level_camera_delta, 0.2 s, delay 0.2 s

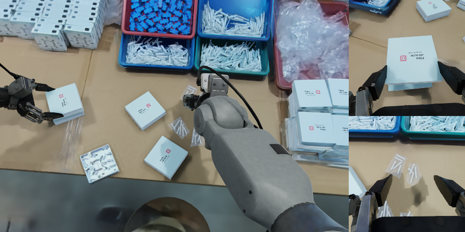R 84 791 435, 0 82 58, 100 1 -1, 77. L -336 798 423, 65 71 26, 37 0 -93, 84. Camera 852, 0 90 43, 100 0 0

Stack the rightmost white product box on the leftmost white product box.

R509503507499508499499 L492502502500497500459
